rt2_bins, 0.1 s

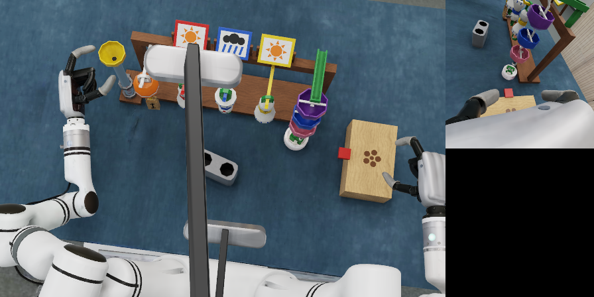R 308 -325 237, 44 70 -57, 89 -25 38, 59, tips -4 83 137, -15 134 153, -14 79 81, -30 80 71, -46 83 61. L 460 318 223, 58 -65 50, 76 65 -2, 74, tips 4 74 139, 18 141 150, 18 80 81, 34 81 71, 54 79 71. Camera -4 -1 1354, 26 3 -97, 11 -99 0

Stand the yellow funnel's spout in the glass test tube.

0 128 128 128 128 128 128 105 128 128 128 128 128 128 128 128 128 128 128 128 128 128 128 117 132 129 128 128 129 40 128 128 128 128 128 128 128 128 128 128 128 128 128 128 128
